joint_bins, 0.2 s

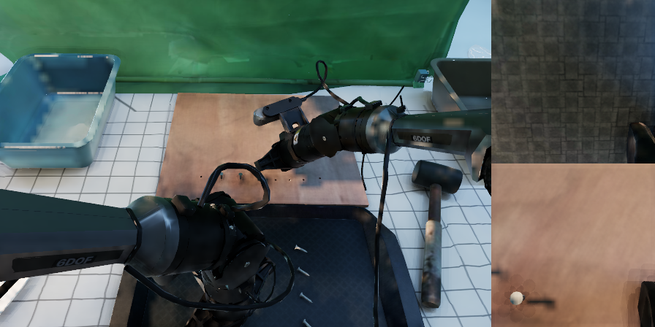R joints 29 125 -84 0 17 1, 471 -34 29, 51 27 -82, 48 -88 1, 0. L joints -56 101 -53 0 45 -99, 170 51 26, 2 -2 -100, 68 -73 3, 6. Camera 0 47 531, 67 -3 -74, -1 -100 3

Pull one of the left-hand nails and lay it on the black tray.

128 128 128 128 128 128 0 127 128 127 129 128 126 10
